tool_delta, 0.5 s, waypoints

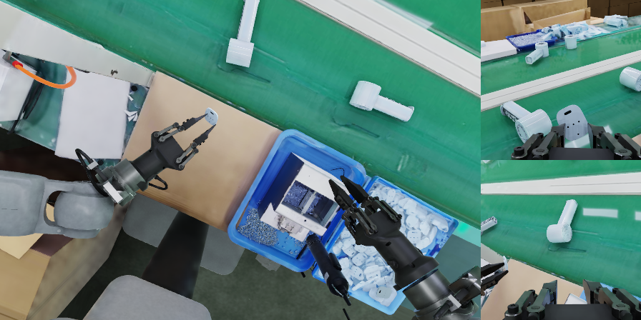R 189 523 -135, -46 64 62, 85 51 11, 32. L -61 623 -28, 75 38 55, 57 5 -82, 28. Camera 760, 1 98 -17, 100 -1 0

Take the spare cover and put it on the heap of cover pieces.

R514476574519487484501 L536547549483512519496
